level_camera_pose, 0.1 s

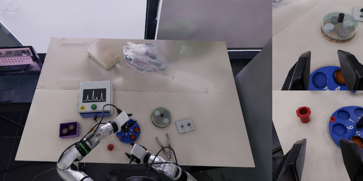R -29 930 126, -75 50 43, 51 1 86, 45. L -12 890 272, 76 42 49, 55 -2 -83, 36. Camera 985, 0 90 43, 100 0 0
R493732282425550543551501586045 L497723318576542549555498417036

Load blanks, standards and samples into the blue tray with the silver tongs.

R501731281430549552560500580046 L507723319576543548554499416037
